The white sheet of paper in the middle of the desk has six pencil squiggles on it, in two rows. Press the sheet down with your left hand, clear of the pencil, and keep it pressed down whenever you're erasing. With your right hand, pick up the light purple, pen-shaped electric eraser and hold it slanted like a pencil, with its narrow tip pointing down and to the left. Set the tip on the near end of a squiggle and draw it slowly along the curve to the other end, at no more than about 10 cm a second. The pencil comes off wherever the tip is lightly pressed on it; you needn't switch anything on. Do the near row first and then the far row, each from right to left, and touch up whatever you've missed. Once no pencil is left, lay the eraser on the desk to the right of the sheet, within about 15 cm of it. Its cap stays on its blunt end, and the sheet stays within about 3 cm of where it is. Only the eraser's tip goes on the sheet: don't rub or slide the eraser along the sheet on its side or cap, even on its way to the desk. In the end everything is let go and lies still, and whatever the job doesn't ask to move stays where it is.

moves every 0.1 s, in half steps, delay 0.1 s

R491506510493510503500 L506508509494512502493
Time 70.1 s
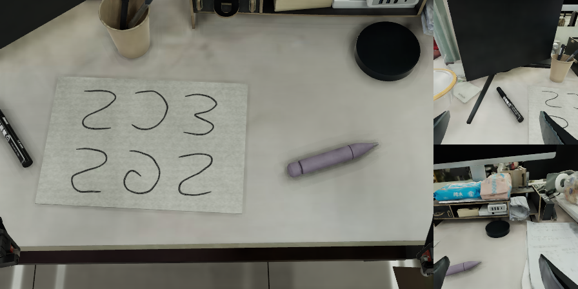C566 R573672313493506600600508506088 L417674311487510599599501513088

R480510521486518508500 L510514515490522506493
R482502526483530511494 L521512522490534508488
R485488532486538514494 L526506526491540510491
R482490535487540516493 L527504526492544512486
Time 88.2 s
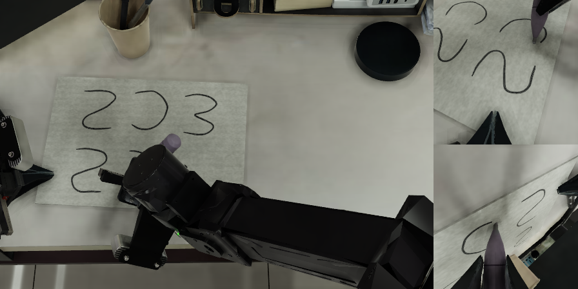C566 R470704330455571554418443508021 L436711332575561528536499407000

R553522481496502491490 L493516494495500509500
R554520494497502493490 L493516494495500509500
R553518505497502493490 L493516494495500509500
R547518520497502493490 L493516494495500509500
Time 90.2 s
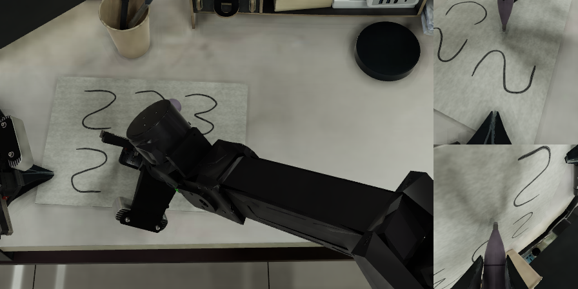C566 R468701342455571554418443507021 L436711332575561528536499407000

R504502499 L493516494495500509500
R506506498 L493516494495500509500
R506506498 L493516494495500509500
R506504498 L493516494495500509500
R504504499 L493516494495500509500
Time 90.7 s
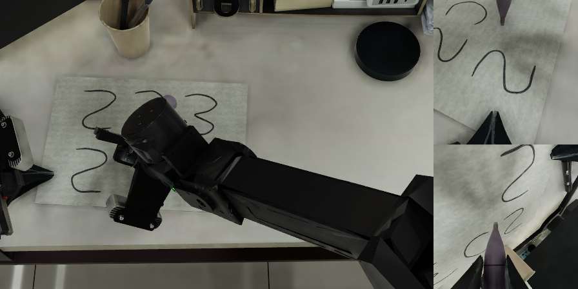C566 R467699342454570554419442507021 L436711332575561528536499407000

L493516494495500509500
L493516494495500509500
L493516494495500509500
R485502474 L493516494495500509500
R469506448 L493516494495500509500
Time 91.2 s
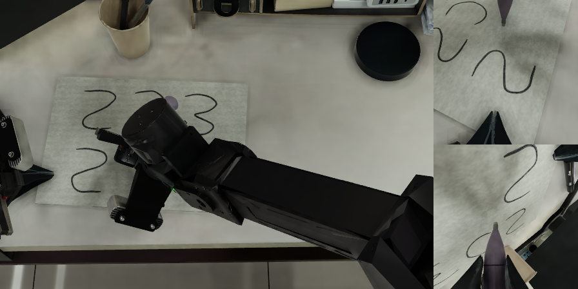C566 R468700341455571555419442508021 L436711332575561528536499407000

R465504443 L493516494495500509500
R465508445 L493516494495500509500
R469514448 L493516494495500509500
R486530465497500497490 L493516494495500509500
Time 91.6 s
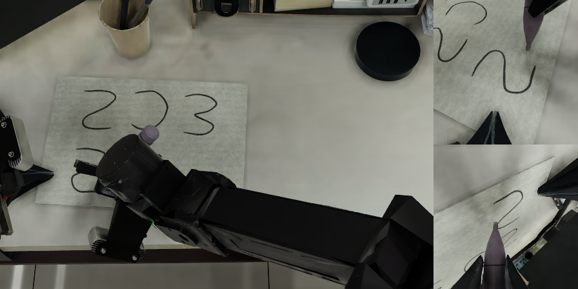C566 R462701331455571554418443508021 L436711332575561528536499407000

R496546474493498494490 L493516494495500509500
R487536488496498495490 L493516494495500509500
R466516496497498499490 L493516494495500509500
R462516496 L493516494495500509500
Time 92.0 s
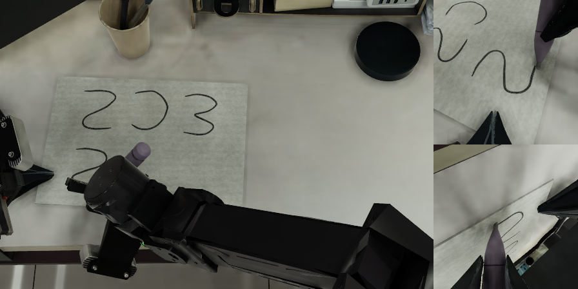C566 R459704327455572553418444508021 L436711332575561528536499407000

R464516491 L493516494495500509500
R473518502498500494490 L493516494495500509500
R478516515 L493516494495500509500
R489518528500502494490 L493516494495500509500
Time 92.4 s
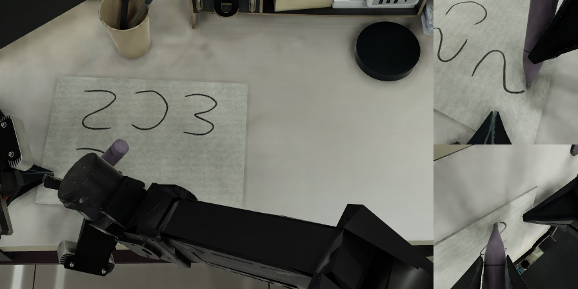C566 R451704328455572553418443508021 L436711332575561528536499407000

R501520534499502492490 L493516494495500509500
R518522529499502492490 L493516494495500509500
R535524523496500491490 L493516494495500509500
R545524515496500491490 L493516494495500509500
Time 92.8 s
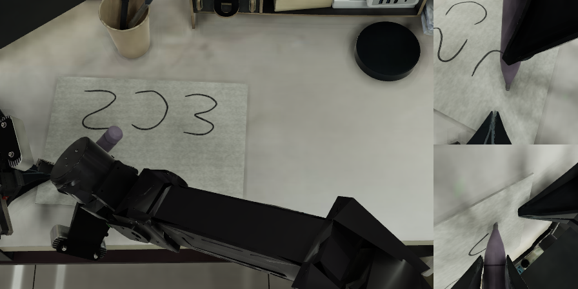C566 R450704333456571554419443509021 L436711332575561528536499407000

R555524513496500491490 L493516494495500509500
R556524510498500490490 L493516494495500509500
R553524509498500490490 L493516494495500509500
R546522514496500491490 L493516494495500509500
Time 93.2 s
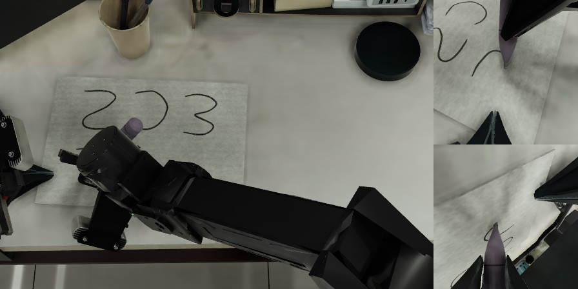C566 R457704336456571554419442509021 L436711332575561528536499407000

R544520519497498493490 L493516494495500509500
R527518524497498493490 L493516494495500509500
R506516526498498494490 L493516494495500509500
R482518516496496495490 L493516494495500509500
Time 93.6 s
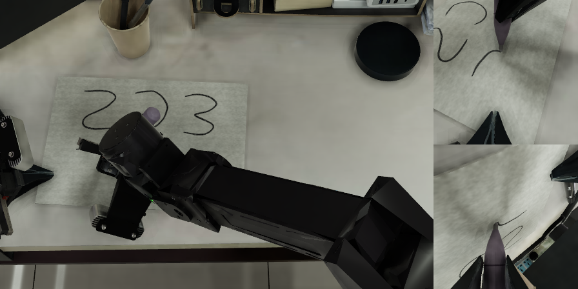C566 R461704341456571554419443510021 L436711332575561528536499407000

R467518504494494496490 L493516494495500509500
R462518498494494496490 L493516494495500509500
R460518492496494495490 L493516494495500509500
R459520488496496495490 L493516494495500509500
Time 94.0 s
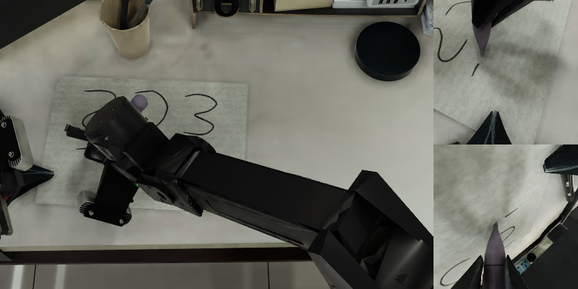C566 R457704345456572554419443510021 L436711332575561528536499407000

R459520484496496495490 L493516494495500509500
R487496494499498498490 L493516494495500509500
R515474505501502502490 L493516494495500509500
R547474511 L493516494495500509500
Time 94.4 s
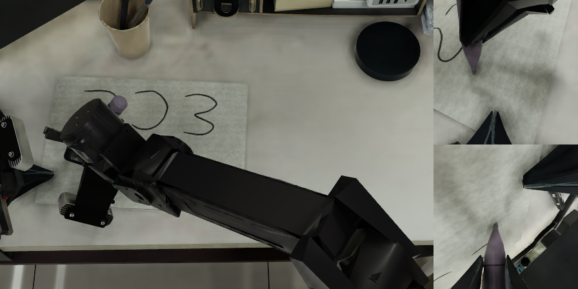C566 R451704344456572554418443508021 L436711332575561528536499407000

R564476515 L493516494495500509500
R561482519 L493516494495500509500
R557488514 L493516494495500509500
R560490511 L493516494495500509500
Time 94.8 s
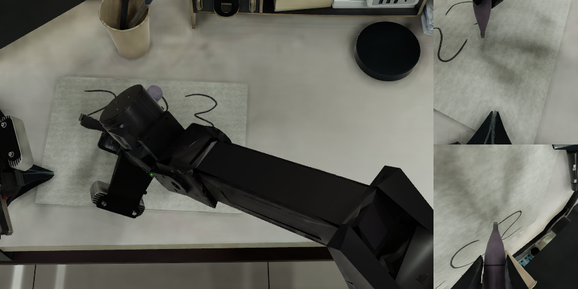C566 R464702347458572555418444512021 L436711332575561528536499407000

R553492509503494503490 L493516494495500509500
R555490513503496503490 L493516494495500509500
R562492514 L493516494495500509500
R556492512 L493516494495500509500
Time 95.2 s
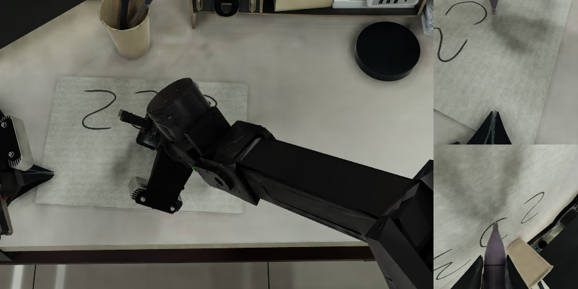C566 R476701348457572554418443511021 L436711332575561528536499407000

R556500512501496504490 L493516494495500509500
R561508512 L493516494495500509500
R535506508503494501490 L493516494495500509500
R514518499499496498490 L493516494495500509500
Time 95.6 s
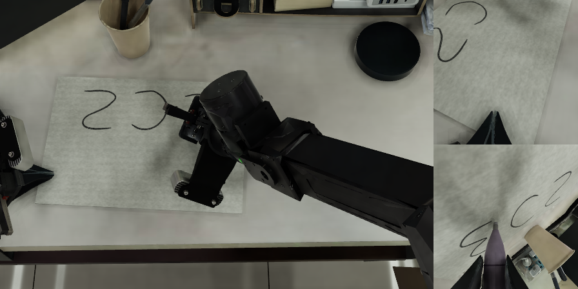C566 R490703351458573554418443512021 L436711332575561528536499407000

R504534488496496495490 L493516494495500509500
R520532486496498495490 L493516494495500509500
R533522487 L493516494495500509500
R546522486495498493490 L493516494495500509500
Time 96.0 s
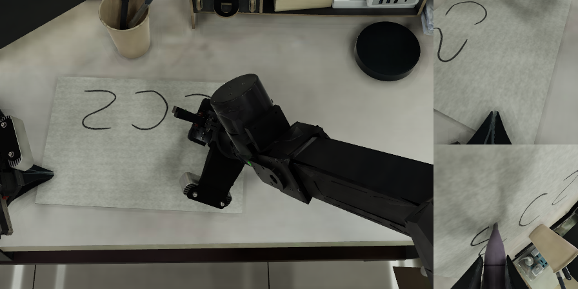C566 R492704351457572555419443511021 L436711332575561528536499407000

R551522488494498491490 L493516494495500509500
R547520499495500493490 L493516494495500509500
R544518508496500495490 L493516494495500509500
R528516517 L493516494495500509500
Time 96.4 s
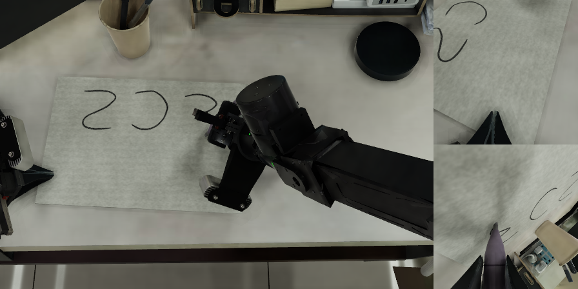C566 R498704350455572554419442510021 L436711332575561528536499407000

R514514520498498494490 L493516494495500509500
R486514514497496497490 L493516494497500508500
R467514509496494500490 L493516494495500509500
R466516511495496498490 L493516494495500509500
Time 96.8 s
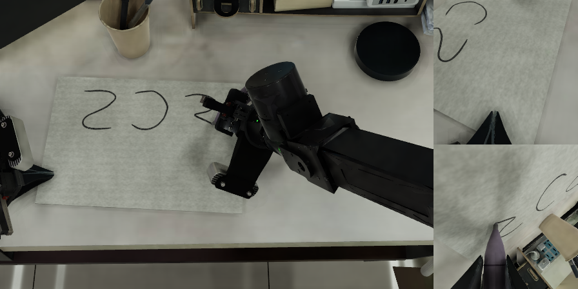C566 R499704355456571554419442510021 L436711332575561528536499407000

R468518511496498495490 L493516494495500509500
R497520510495502493490 L493516494495500509500
R523522508494504491490 L493516494495500509500
R539522506495502493490 L493516494495500509500
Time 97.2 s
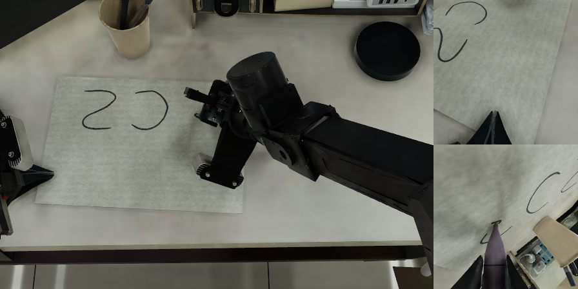C566 R495704358456572554418443509021 L436711332575561528536499407000

R547522505495500493490 L493516494495500509500
R547518511495500493490 L493516494495500509500
R541516516496500495490 L493516494495500509500
R516516518496498495490 L493516494495500509500
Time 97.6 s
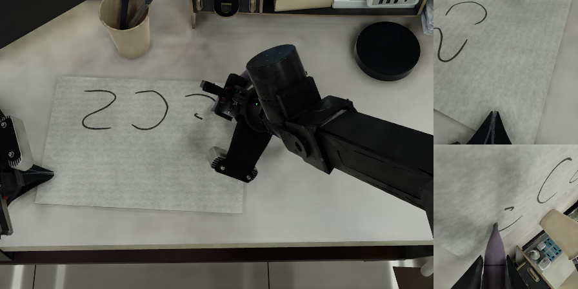C566 R500704361455571554419442510021 L436711332575561528536499407000

R493514520497496497490 L493516494495500509500
R474516515495496498490 L493516494495500509500
R464516508495496498490 L493516494495500509500
R458516497495496498490 L493516494495500509500
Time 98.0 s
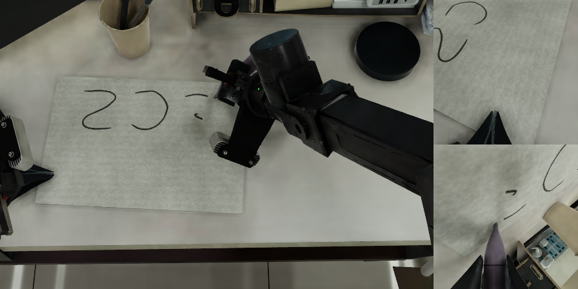C566 R500704366456572554419443510021 L436711332575561528536499407000

R456518492493496498490 L493516494495500509500
R457518485493496498490 L493516494495500509500
R460520479493496498490 L493516494495500509500
R476520482495498498490 L493516494495500509500
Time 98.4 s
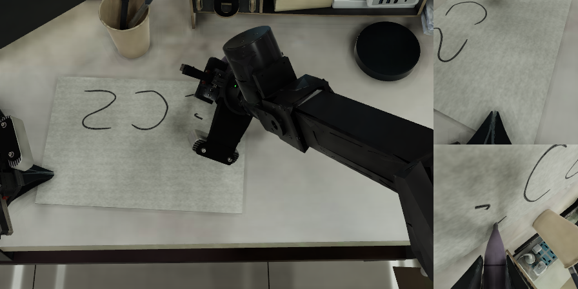C566 R492704367455572554419443509021 L436711332575561528536499407000

R478490487497500499490 L493516494495500509500
R476460494503502501490 L493516494495500509500
R479464495 L493516494495500509500
R489474500 L493516494495500509500
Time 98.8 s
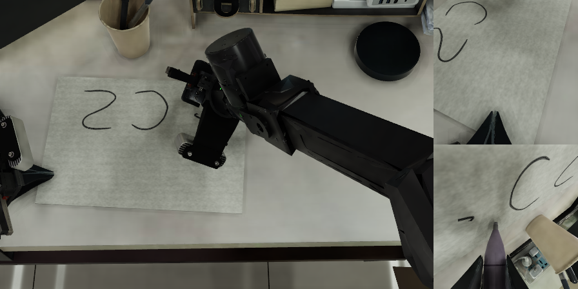C566 R488702365456572554418443509021 L436711332575561528536499407000

R499492503 L493516494495500509500
R499496503 L493516494495500509500
R498496501 L493516494495500509500
R498496501 L493516494495500509500
R498496501 L493516494495500509500
R498496501 L493516494495500509500
R498496501 L493516494495500509500
R498496501 L493516494495500509500
L493516494495500509500
L493516494495500509500
L493516494495500509500
L493516494495500509500
R473502485 L493516494495500509500
R447504469 L493516494495500509500
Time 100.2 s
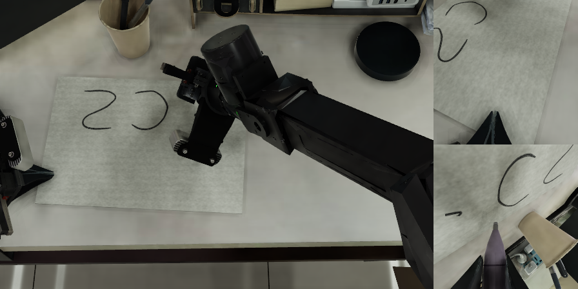C566 R487700365455571554419442509021 L436711332575561528536499407000

R432506458 L493516494495500509500
R433514456 L493516494495500509500
R448524467 L493516494495500509500
R457530472 L493516494495500509500
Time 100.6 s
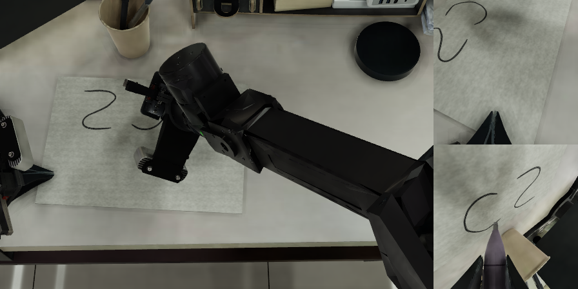C566 R473698357453570554420441506021 L436711332575561528536499407000

R485550478494502491490 L493516494495500509500
R506562483491502488490 L493516494495500509500
R528550485494502490490 L493516494495500509500
R542536481496504491490 L493516494495500509500
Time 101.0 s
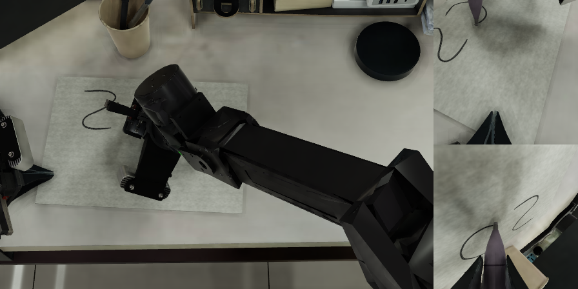C566 R469704353454572552419442507021 L436711332575561528536499407000

R552528486496504491490 L493516494495500509500
R555526493496504489490 L493516494495500509500
R556524506496504491490 L493516494495500509500
R553524514496504491490 L493516494495500509500
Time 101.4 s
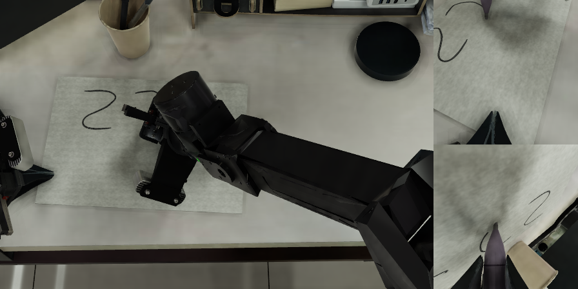C566 R475704352455572553419442509021 L436711332575561528536499407000

R545522521497502493490 L493516494495500509500
R539522523497502493490 L493516494495500509500
R533520528497502493490 L493516494495500509500
R524520529497500493490 L493516494495500509500
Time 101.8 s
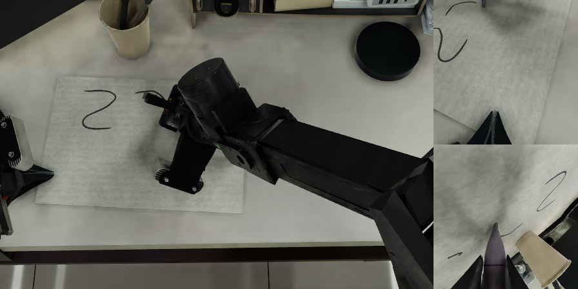C566 R482704357456572554419442510021 L436711332575561528536499407000

R511520528 L493516494495500509500
R501520525497498497490 L493516494495500509500
R490520523 L493516494495500509500
R481518523497496497490 L493516494495500509500
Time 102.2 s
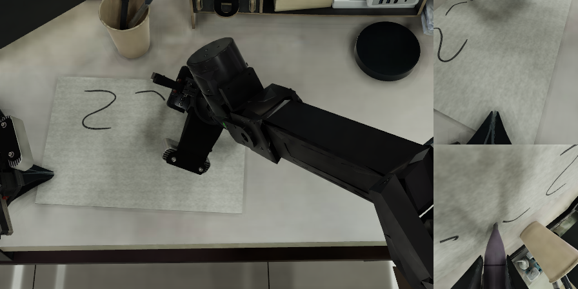C566 R483704364456572555419442511021 L436711332575561528536499407000

R474520517496496495490 L493516494495500509500
R471520509494496496490 L493516494495500509500
R466522496494496496490 L493516494495500509500
R461522488494496496490 L493516494495500509500
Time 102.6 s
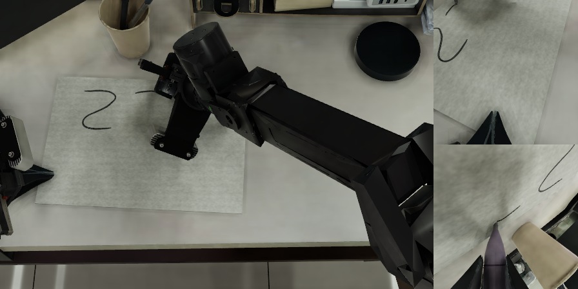C566 R478704369455572554419442509021 L436711332575561528536499407000

R460522481494496496490 L493516494495500509500
R462524481494498496490 L493516494495500509500
R476500484499502496490 L493516494495500509500
R486474486504506499490 L493516494495500509500
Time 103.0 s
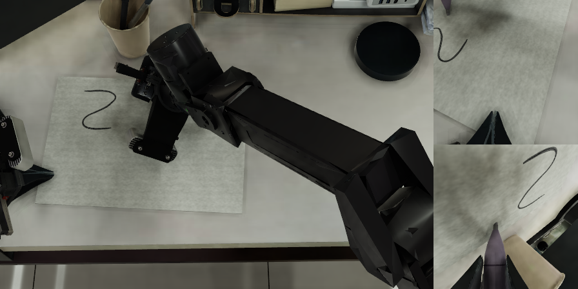C566 R470704367454572552419442508021 L436711332575561528536499407000

R480474467 L493516494495500509500
R469478448 L493516494495500509500
R473494453 L493516494495500509500
R478512455 L493516494495500509500
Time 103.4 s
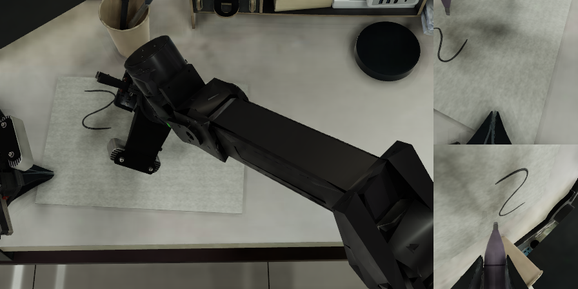C566 R465700360455571554419442507021 L436711332575561528536499407000

R480520454 L493516494495500509500
R493536466499502496490 L493516494495500509500
R499548475495498493490 L493516494495500509500
R489534487496500495490 L493516494495500509500
